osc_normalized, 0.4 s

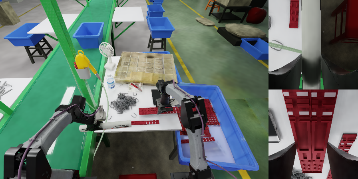R 428 -187 39, 0 -8 -100, -100 -1 0, 56. L 267 188 131, 10 -73 -67, -99 -6 -9, 32. Camera -94 0 816, 69 -1 -73, -3 -100 -1

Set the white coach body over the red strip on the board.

[0.003, 0.007, -0.056, 0.002, 0.008, 0.001, 0.66, 0.039, -0.285, -0.034, 0.014, -0.051, 0.000, 1.00]
